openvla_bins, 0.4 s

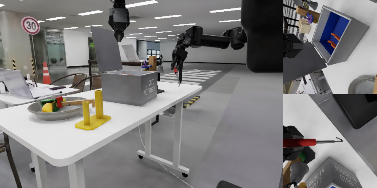R 212 -162 1062, -31 95 -5, -90 -31 -31, 18. L -100 -253 756, -11 57 82, -99 3 -16, 0. Camera 240, 0 -97 -23

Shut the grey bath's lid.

136 163 157 57 186 107 10 76 79 157 136 37 113 0
